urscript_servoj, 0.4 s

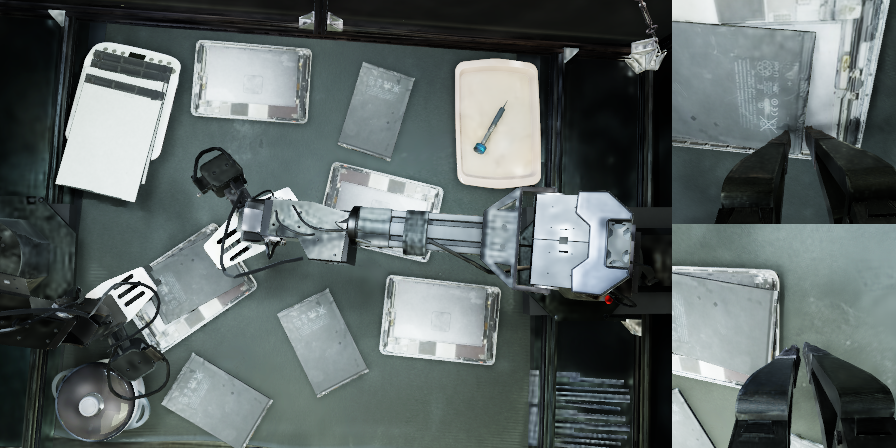R joints -6 34 -12 4 49 46, 39 93 54, -2 32 -95, 58 -77 -27, 2. L joints -24 -10 61 16 34 18, -47 263 21, 10 -15 -98, -56 81 -18, 10. Camera 6 -12 840, 7 -6 -100, 0 -100 6
servoj([-0.1106, 0.5875, -0.2157, 0.0759, 0.8557, 0.8095]) # right
rq_move(248) # right
servoj([-0.4260, -0.1798, 1.0699, 0.2812, 0.6014, 0.3111]) # left
rq_move(213) # left

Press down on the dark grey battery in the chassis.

rq_move(243) # right
servoj([-0.4287, -0.1857, 1.0827, 0.2813, 0.5983, 0.3113]) # left
rq_move(218) # left
